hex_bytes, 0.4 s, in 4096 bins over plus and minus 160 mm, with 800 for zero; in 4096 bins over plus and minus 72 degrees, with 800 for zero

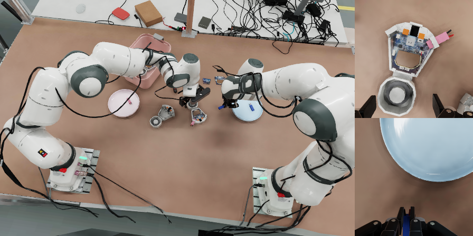R 291 1057 555, -15 99 -7, 44 0 -90, 13. L 97 1076 577, 8 99 -11, -79 0 -61, 86. Camera 1122, 1 91 41, 100 -2 0

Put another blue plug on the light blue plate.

AD993879B75C8003EFFF2B759497EA80570DBFA133
